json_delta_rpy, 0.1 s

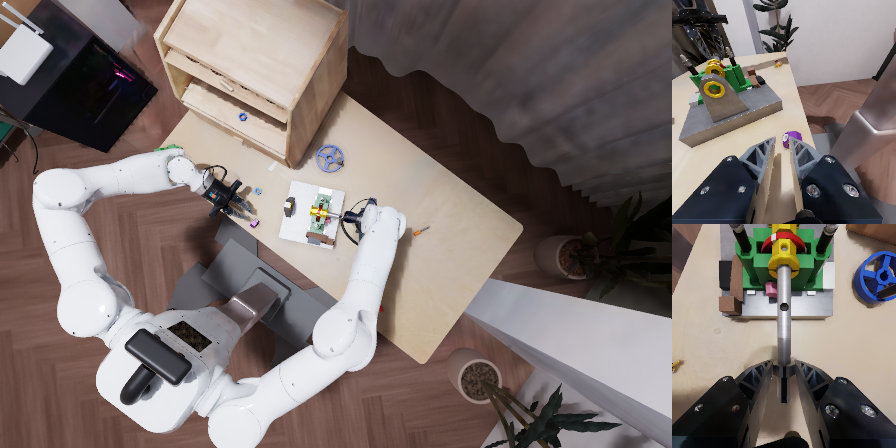R 531 -176 99, -7 17 -98, 92 38 0, 26. L 331 153 59, -4 -84 -54, -99 9 -6, 15. Camera 429 -148 1280, 4 3 -100, 58 -81 0

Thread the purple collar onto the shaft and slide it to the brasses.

{"right": {"grip": 0.00}, "left": {"position": {"x": -1.1, "y": 1.4, "z": -1.4}, "rotation": {"roll": -0.4, "pitch": 0.5, "yaw": 0.8}, "grip": 0.16}}
